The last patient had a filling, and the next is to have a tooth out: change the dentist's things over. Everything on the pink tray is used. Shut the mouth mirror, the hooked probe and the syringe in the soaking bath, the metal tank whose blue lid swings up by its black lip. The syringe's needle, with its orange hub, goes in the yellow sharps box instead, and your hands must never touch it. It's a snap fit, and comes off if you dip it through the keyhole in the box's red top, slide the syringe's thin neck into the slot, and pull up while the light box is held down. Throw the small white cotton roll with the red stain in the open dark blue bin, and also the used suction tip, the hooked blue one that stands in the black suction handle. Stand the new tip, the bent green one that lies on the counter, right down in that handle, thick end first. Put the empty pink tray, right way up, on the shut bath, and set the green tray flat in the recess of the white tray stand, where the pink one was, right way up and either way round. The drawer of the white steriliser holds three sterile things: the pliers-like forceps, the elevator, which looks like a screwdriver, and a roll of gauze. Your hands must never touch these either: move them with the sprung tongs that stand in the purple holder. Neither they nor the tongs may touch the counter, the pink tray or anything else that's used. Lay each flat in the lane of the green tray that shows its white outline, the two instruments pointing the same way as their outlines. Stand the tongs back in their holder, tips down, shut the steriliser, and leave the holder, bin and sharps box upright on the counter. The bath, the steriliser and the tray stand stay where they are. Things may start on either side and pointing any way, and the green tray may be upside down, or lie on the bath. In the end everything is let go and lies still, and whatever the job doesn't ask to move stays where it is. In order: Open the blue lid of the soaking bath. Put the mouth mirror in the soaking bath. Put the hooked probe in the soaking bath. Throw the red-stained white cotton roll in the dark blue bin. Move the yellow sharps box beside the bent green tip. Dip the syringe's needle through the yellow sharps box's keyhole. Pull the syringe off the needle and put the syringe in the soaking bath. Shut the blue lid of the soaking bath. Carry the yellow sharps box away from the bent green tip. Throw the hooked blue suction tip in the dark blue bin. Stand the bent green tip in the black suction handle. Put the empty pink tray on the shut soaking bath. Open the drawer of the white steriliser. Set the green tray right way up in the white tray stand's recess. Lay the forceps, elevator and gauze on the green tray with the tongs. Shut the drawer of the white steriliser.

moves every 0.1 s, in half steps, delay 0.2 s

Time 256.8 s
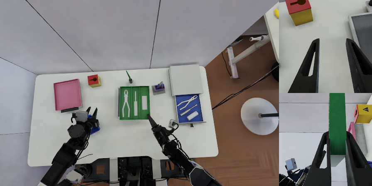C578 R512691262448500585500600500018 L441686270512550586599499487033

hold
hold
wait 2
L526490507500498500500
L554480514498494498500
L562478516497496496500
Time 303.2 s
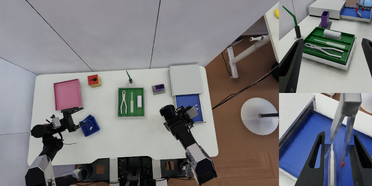C578 R579707271577541549554499416028 L432683261591500541541500409070

R500524500498500502490
R500512500
R498504500498500500475
R498502500500500500477
R498502500500500500480
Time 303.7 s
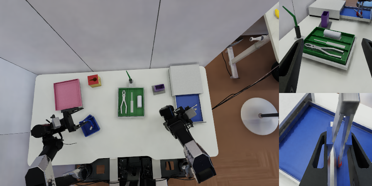C578 R579711271577542548554498416020 L432683261591500541541500409070

R498504500498500500480
R498502502498500500480
R500490502
R500478500
R500458500
R500442500
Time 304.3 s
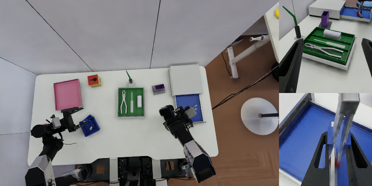C578 R579710271577543547554496416020 L432683261591500541541500409070

R500432502
R500428500506500501490
R502452500506500501490
R502474500
R502488498
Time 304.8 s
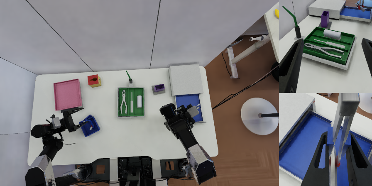C578 R579699272577543547554496416020 L432683261591500541541500409070

R502490498
R502490498
R502492500
R502492500
R502494500
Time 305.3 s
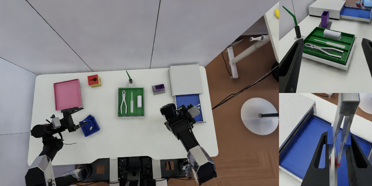C578 R579699271577543548554497416020 L432683261591500541541500409070

R502496500
R500498500
hold
hold
hold
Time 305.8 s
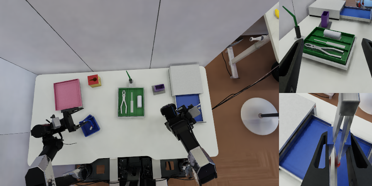C578 R579698271577542548554497416020 L432683261591500541541500409070

hold
R472492503500490500490
R444480507498480500490
R423472511500474500490
R440482508500482502490
R438488508500482500490
R431486510498478500490
R416482510498472500490
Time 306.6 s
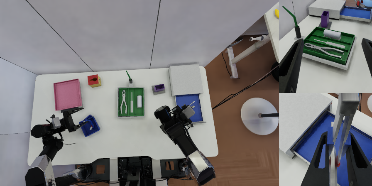C578 R568692273570542558564498423020 L432683261591500541541500409070

R440490506498480500490
R438494506500480500490
R427494510498478500490
R413492511498474502490
R436498509498480500490
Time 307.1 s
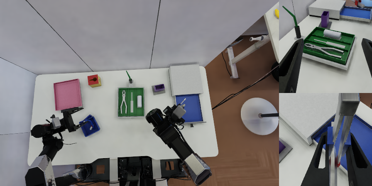C578 R554688275559542569576498435020 L432683261591500541541500409070

R436504507498480500490
R426504509500478500490
R410502510500472502490
R436506505498480500490
R436510505500482500490
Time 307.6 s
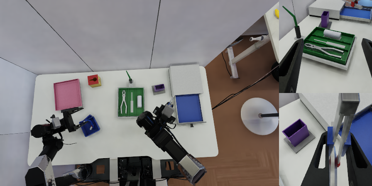C578 R537686277545542579587498451020 L432683261591500541541500409070

R426512509500478500490
R412516509498472502490
R438514504498482500490
R440516504500482500490
R428522506500478500490
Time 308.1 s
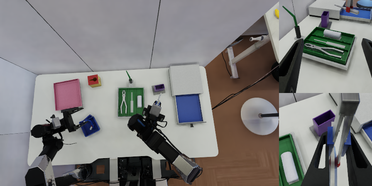C578 R524687279533543584594498465020 L432683261591500541541500409070

R416528507498474500490
R441524501498482498490
R442528503498484498490
R432532505498478500490
R420538506498474500490
